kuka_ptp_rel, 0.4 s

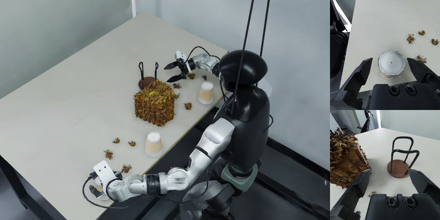R joints -55 -29 -1 50 10 13 58, 436 -132 99, 62 70 -37, 74 -67 -3, 82. L joints -13 66 28 45 -17 21 -62, 271 429 77, 78 -13 -62, -16 -99 1, 80. Camera -321 786 1145, 44 -52 -73, -76 -65 0

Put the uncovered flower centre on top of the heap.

L: PTP_REL {A1 -0.15, A2 2.72, A3 0.65, A4 -1.56, A5 -0.75, A6 3.49, A7 -1.18}
L: GRIP(80.5)
